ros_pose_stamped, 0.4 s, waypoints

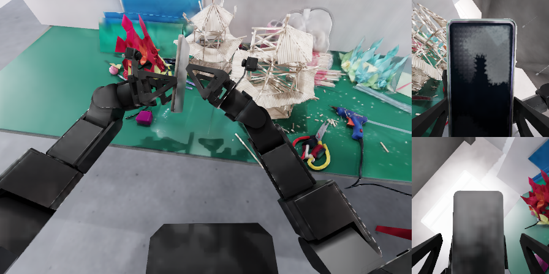R 558 46 253, 54 79 29, 61 -12 -78, 98. L 541 92 239, 9 -97 20, -60 11 79, 78. Base. Camera 217 26 550, 50 0 -87, -1 -100 0
right_pose: {position: {x: 0.5580, y: 0.0457, z: 0.2529}, orientation: {x: -0.594, y: -0.003, z: -0.457, w: 0.662}}
right_gripper: {position: 0.0980}
left_pose: {position: {x: 0.5411, y: 0.0922, z: 0.2386}, orientation: {x: 0.609, y: -0.166, z: 0.274, w: 0.726}}
left_gripper: {position: 0.0779}
base: {forward: 0.0000, left: 0.0000, turn_left: 0.000}

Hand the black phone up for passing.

right_pose: {position: {x: 0.5695, y: 0.0615, z: 0.2574}, orientation: {x: -0.594, y: -0.003, z: -0.456, w: 0.663}}
right_gripper: {position: 0.1000}
left_pose: {position: {x: 0.5416, y: 0.0926, z: 0.2378}, orientation: {x: 0.610, y: -0.163, z: 0.270, w: 0.727}}
left_gripper: {position: 0.0373}
base: {forward: 0.0000, left: -0.0001, turn_left: 0.000}
